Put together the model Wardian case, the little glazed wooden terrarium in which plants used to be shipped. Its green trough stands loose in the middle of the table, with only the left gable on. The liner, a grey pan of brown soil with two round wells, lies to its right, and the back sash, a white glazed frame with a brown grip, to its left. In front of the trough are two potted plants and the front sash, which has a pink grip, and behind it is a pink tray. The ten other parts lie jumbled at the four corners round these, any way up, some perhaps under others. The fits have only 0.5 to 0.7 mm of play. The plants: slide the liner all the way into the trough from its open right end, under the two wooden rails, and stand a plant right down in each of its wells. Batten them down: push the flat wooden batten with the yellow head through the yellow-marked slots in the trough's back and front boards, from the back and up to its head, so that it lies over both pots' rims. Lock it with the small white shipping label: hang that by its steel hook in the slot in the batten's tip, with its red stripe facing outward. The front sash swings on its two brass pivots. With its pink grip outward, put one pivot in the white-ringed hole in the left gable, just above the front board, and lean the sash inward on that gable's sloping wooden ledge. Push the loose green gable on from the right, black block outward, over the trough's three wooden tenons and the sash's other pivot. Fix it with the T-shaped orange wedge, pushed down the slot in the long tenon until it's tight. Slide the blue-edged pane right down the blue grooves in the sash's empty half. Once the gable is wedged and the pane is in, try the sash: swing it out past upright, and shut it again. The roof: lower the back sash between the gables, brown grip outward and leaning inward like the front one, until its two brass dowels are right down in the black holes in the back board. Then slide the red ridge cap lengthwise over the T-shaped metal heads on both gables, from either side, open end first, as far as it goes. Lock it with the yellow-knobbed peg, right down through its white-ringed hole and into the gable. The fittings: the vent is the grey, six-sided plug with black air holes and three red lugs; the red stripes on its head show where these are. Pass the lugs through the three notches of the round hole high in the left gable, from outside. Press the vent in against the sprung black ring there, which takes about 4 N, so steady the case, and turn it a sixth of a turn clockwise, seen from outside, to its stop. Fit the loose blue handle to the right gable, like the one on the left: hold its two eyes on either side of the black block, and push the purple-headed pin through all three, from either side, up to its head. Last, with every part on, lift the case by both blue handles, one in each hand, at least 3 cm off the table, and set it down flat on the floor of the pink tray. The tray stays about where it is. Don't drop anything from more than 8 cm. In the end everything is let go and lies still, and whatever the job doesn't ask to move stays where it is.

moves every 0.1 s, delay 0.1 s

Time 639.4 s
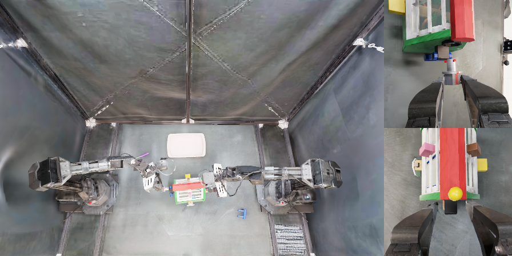C564 R519782305444583495491499600037 L465780301555576465511452413021

R499497500 L513499499
R499497499 L513499499500500498490
R499498499 L511499500
L509498500
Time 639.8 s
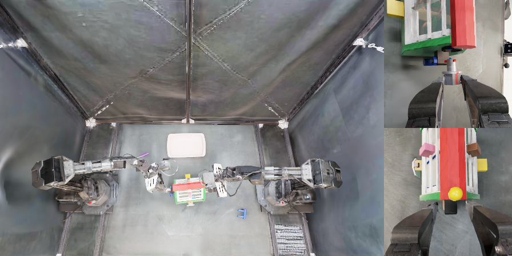C564 R519782305444583495491499600037 L467780301556575465511451413021

L507497501
L506497500
L505497500
L505497500
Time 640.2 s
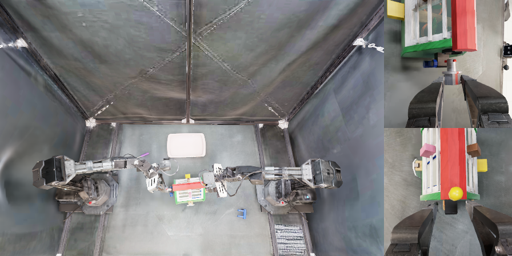C564 R519781304444582495491499600037 L468780301556575465511451414021

L503498500
L503499500
hold
hold
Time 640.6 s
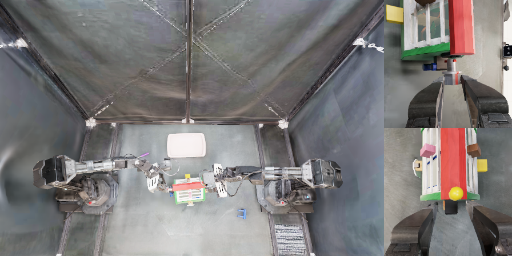C564 R519781304444582495491499600037 L469780301557575465510452413021

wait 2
L502500501
L505499500501501500490
L508499501
L508500500
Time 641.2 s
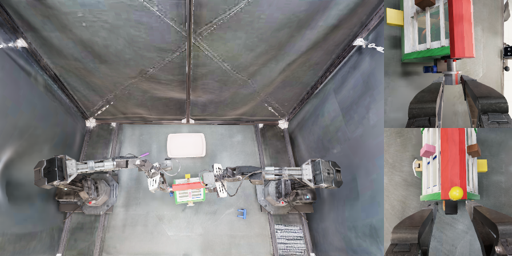C564 R519781304443582495491499600037 L470780301557575465509452413021

L506500501
L503499501
hold
hold
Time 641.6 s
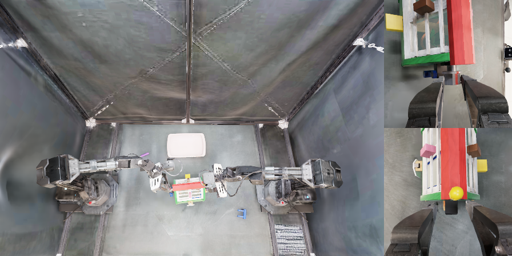C564 R519781304443582495491499600037 L472780301556575465509453412021

hold
L503499501
L507499501
L507500501
L507500501499499500490
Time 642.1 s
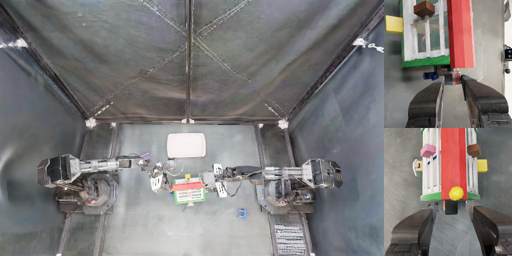C564 R519781304443582495491499600037 L473780301556575465509453412021

L508500501
L507500500
L505500500
L503500501
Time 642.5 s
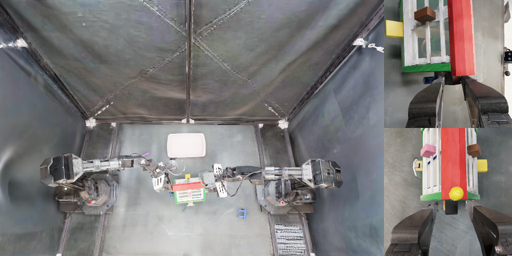C564 R519781304444582495491499600037 L475780301556575465509452413021

L503499501
L503500500
L503500501
L503500500
L503499501
L503500501
L503499501
L503499501
L502500500
L502500500
L503499501
L502500500
L502500500504500500490
L503500501508499500490
L503500501513499501490
L503499501517500500490
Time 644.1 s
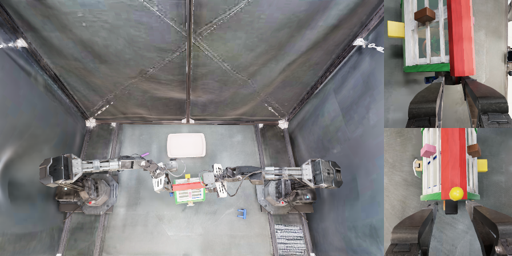C564 R519781304444582495491499600037 L475780301555578471511459410021

L503500501519501500490
L502500501519501501490
L503500501519501501490
L503499502520501500490
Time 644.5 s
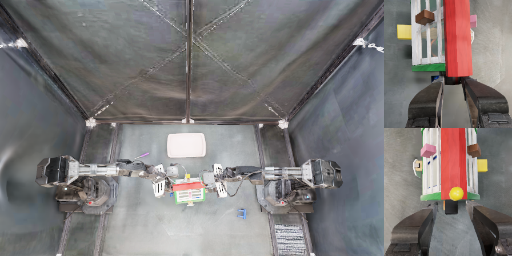C564 R519781304444582495491499600037 L475779301552584488512479403021

L503499502520501500490
L503500502519501500490
L502500502520502501490
L503499502520502501490
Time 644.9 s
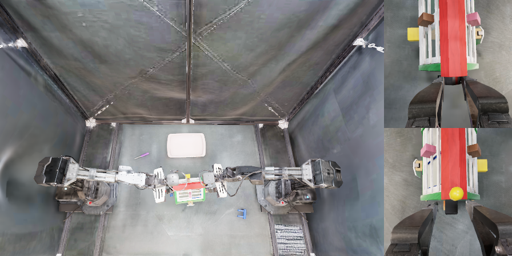C564 R519781304444582495491499600037 L475779300551586507512500401021

L503500502520501501490
L503499502520501501490
L503499502520501501490
L503499502520501501490
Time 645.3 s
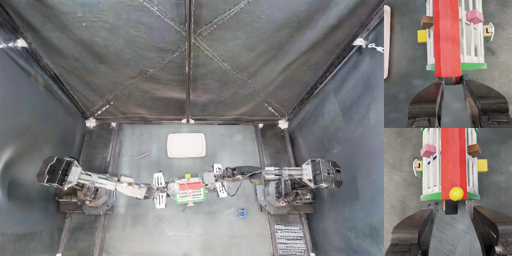C564 R519781304444582495491499600037 L476779299548584526512523403021

L503500502520501501490
L503500501520501501490
L503499502520501501490
L503499502519501501490
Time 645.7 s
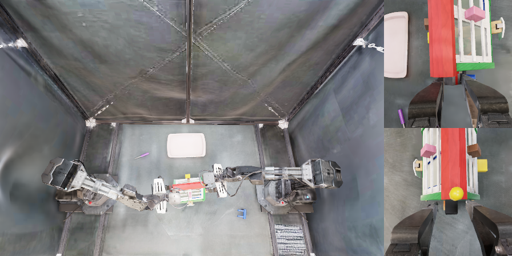C564 R519781304444582495491499600037 L476780298546577544510545411021

L503499502517501501490
L503499502515500500490
L503499501509500500490
L503499501505501499490
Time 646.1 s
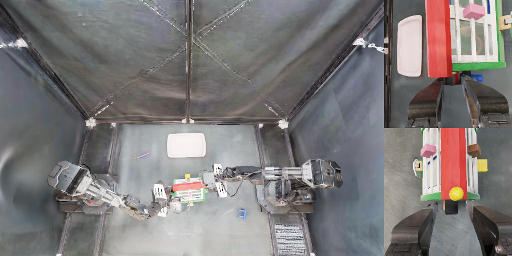C564 R519781304444582495491499600037 L476780298544570556509558419021

L503499501
L503500501
L503499501
L503499501
L503499501
L503500501
L503499501
L503499501
L503500501
L503500501
L503500501
L502499500
L501500500
L501500501501501499514
L501500501501501499511
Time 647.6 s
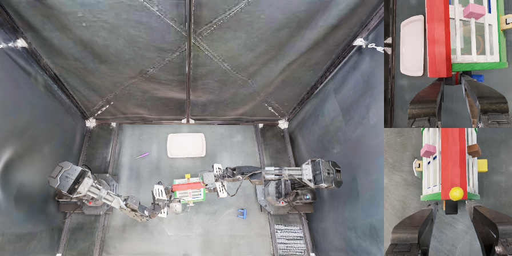C564 R519781304444582495491499600037 L476780298544569557509560420022

L501500501501501499508
L500499503
L500498503
L500499503
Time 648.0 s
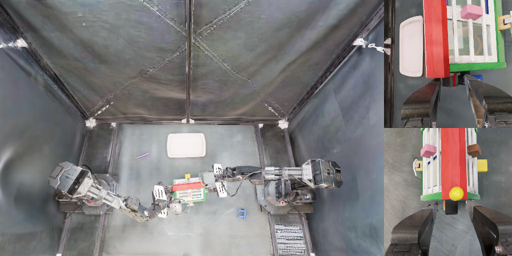C564 R519781304443582495491499600037 L476780297545569557509560420031

R510498502 L496492497
R520496503 L491485491
R530500493498500497500 L488477488500499500500
R537510483496501492500 L486473486500498501500
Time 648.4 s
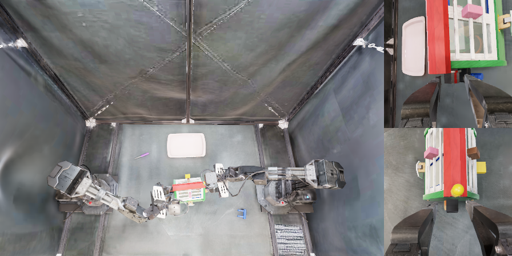C564 R521778304441581495490499599037 L474778296545568558509561421031

R532514483496501491500 L490477489
R531517477497500490507 L492481498499496503500
R533520475496501489507 L493482506499493506500
R535522471496500488500 L493481511499492507500
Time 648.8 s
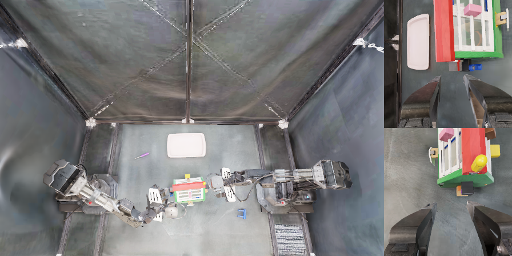C564 R530780295447584491492506599043 L471770293541569560508562422031

R528520480498500490500 L495486511499493504500
R529520482499501489506 L496490514498492505500
R533522481500502488506 L496490518498492507500
R539524477500502486500 L496490523498490509500
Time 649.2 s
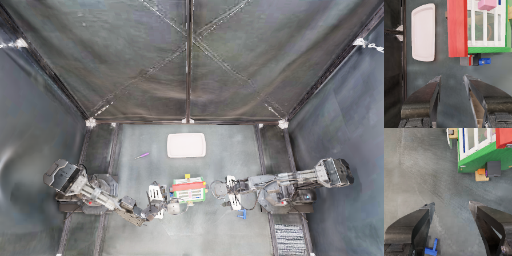C564 R536783288453587488494511599048 L470766297533572562510562423031

R531520485501500489500 L497495518498492507500
R532520489502501490505 L497498518498492508500
R537522490503503489505 L496499520497492510500
R543524486503503487500 L496499524496490511500
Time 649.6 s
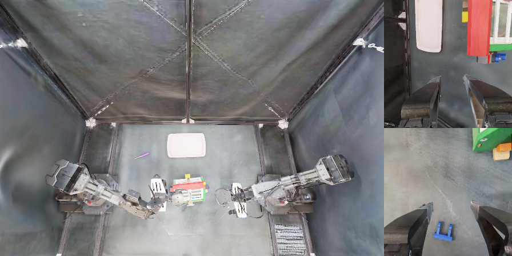C564 R545787280461591487498513599052 L469764303520575563511562423031

R532520493504502490500 L497499518497492507500
R533520497505503491506 L496501519496492508500
R538522498507505491506 L495502522494491510500
R539522498507504491500 L494503525494491510500
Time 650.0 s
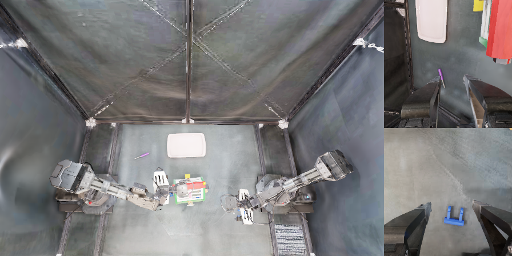C564 R555791275468594490505513599058 L469764310507578562511561422031

R540524501509504493500 L492505530492489512500
R542526506510507494500 L491507531490488514500
R532521508510504495500 L493505523492490510500
R523520511509502497500 L492507524491490509500
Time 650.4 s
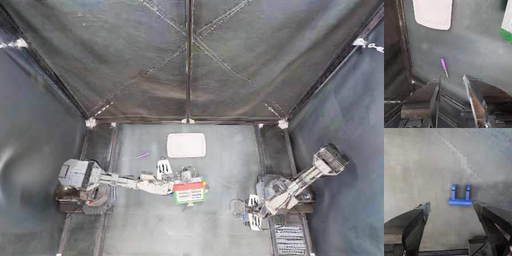C564 R567796271473596496513508599059 L467766321488583555512556418031

R519522515509503498500 L490510526488490511500
R515519514508502497500 L487514533485488512500
R510513513507500497500 L485514537484487511500
R507510513505500497500 L484516534483487510500
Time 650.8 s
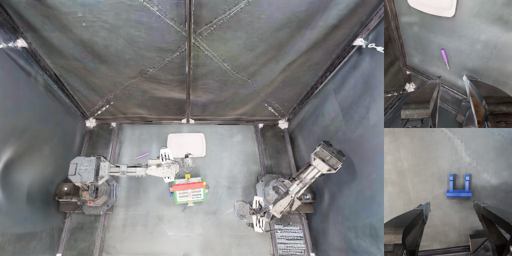C564 R571800271473596500516504599059 L463770334469587539516545412031

R507510513505500497500 L485518531482488509500
R507510513505501497500 L490512520487492505500
R506508512505501497500 L490513519487492504500
R505507510505501498500 L489517521484492504500
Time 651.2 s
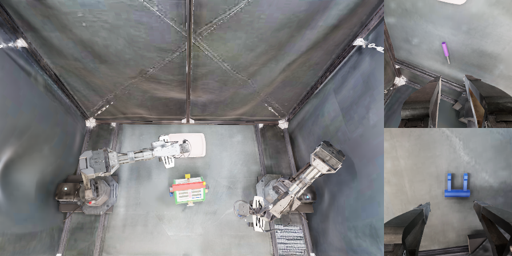C564 R572801272474596502515503599059 L459776343458588522522534409031

R503504507503500499500 L490515518486493503500
R502502504 L487517520487492501500
R501501502 L487520519486492500500
L488521517486493501500
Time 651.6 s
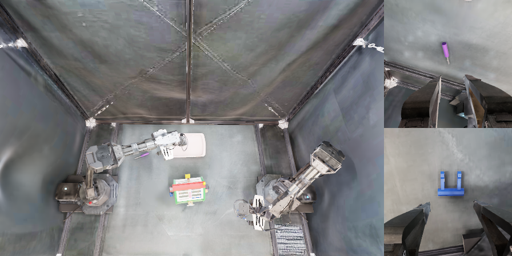C564 R573802274475597505516499599059 L454783352453588503529519406031

L486523517487492500500
L487524512489494499500
L488522508490495498500
L488519505491496498500
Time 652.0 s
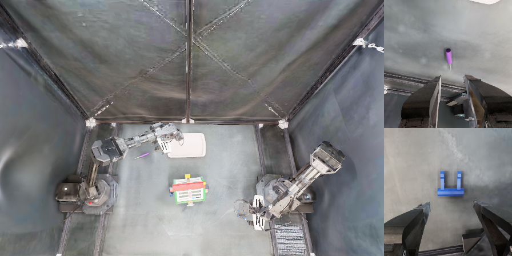C564 R573802274475597505516499599059 L450791358453588490536509407031

L490515503493497499500
L492512499494498499500
L493511497495498499500
L494509495496499499500
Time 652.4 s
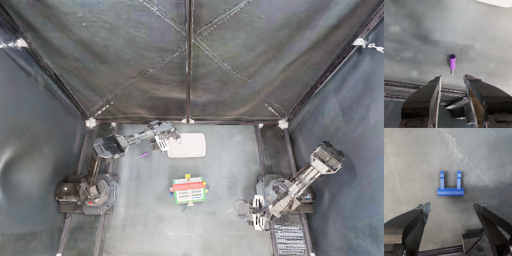C564 R573802274475597505515499599059 L447796360454587485539504408031

L494508496496499499500
L494507497497499499500
L494507496497499500500
L494507496497498499500
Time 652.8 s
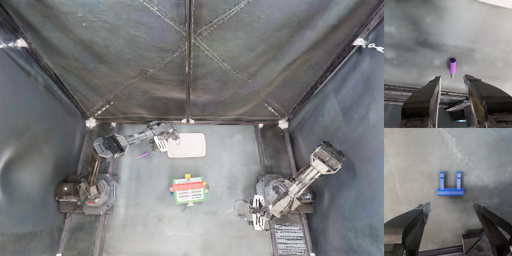C564 R573802274475597505516499599059 L445800360454587483539503408031

L496504496497498499500
L497502497497499500500
L498500497497499500500
L498499497497499500500
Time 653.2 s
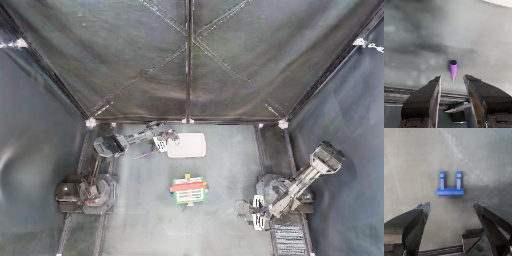C564 R573802274475597505516499599059 L444801359454587483539502408031

L499499496497499499500
L499499497
L499499498
L499499499
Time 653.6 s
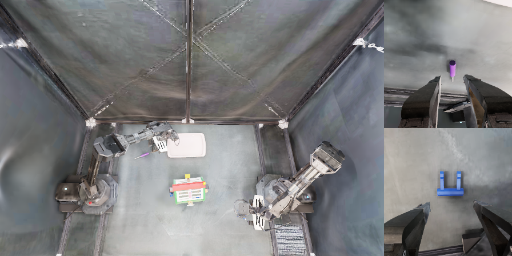C564 R573802274475597505516499599059 L444801359455587481540501408031

hold
hold
hold
R499506500
R498513500
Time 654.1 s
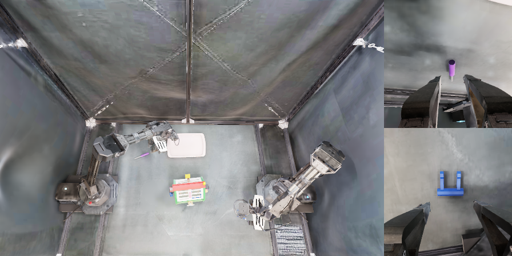C564 R573803274475597505515499599059 L444801359455587480540500408031

R496516500
R496515500
R497513500
R497511500
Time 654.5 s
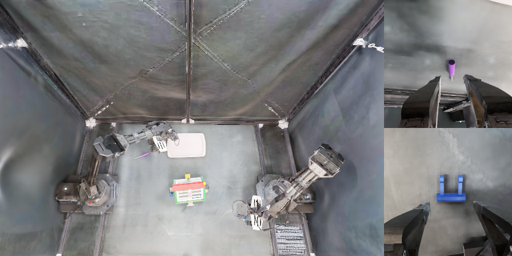C564 R571807275475597505515499599059 L444801359455587480540500408031

R498508500
R499507500
R499508500
R498509500
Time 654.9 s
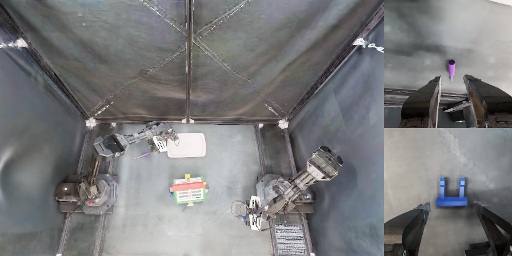C564 R571810274475597505515499599059 L444801359455587480540500408031

R498508501
R499505501
R500503500
hold
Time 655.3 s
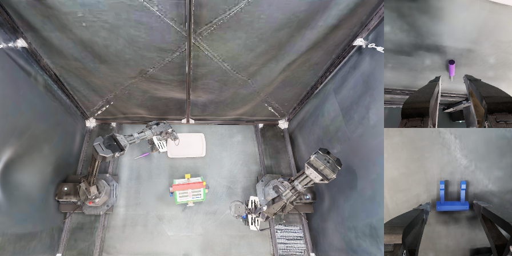C564 R570812275475597505515499599059 L444801359455587480540500408031

hold
hold
hold
R501501500500501499460
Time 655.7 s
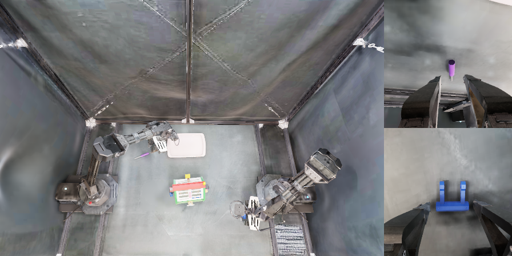C564 R570812275475597505515499599059 L444801359455587480540500408031

R500500500499501500460
R500500500499501500460
R500500500500500500460
R500500500500500500460
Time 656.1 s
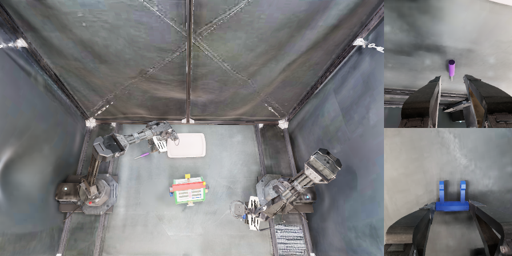C564 R570812275475597505516499599045 L444801359455587480540500408031

R500500500500500500460
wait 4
L497505499
L493510496
L491513495
L492513496
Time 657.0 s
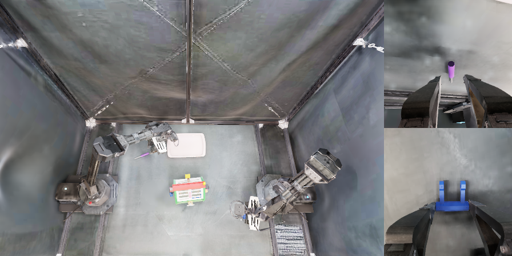C564 R570812275475597505516499599045 L443803358455587480540500408031

L492512497
L493509497
L495506498
L496506498
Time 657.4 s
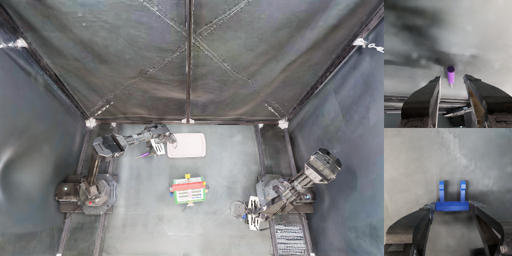C564 R570812275475597505516499599045 L441807357455587480540499408031

L496507499
L495508498
L495508498
L495506499
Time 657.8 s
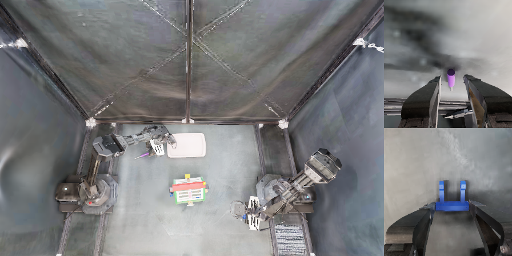C564 R570812275475597505516499599045 L440809356456587480540499408031

L496504499
L497503500
L497503499
L498502500
L498503499
L498502500
L499502499
L499502500
hold
